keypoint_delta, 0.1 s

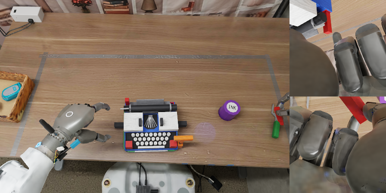R 422 617 252, -39 92 -1, -61 -26 -75, 10, tips -56 -153 227, -56 -172 228, -30 -138 134, -6 -138 134, 8 -149 123. L -136 642 213, 31 94 14, -10 -12 99, 78, tips -77 121 222, -79 216 222, -35 150 122, -17 156 123, 5 158 114. Camera 778, -1 90 44, 100 1 0

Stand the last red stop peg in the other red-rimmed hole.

R480502503482493499496498513 L500500500499500504500501495t500500500i500500500l500500500
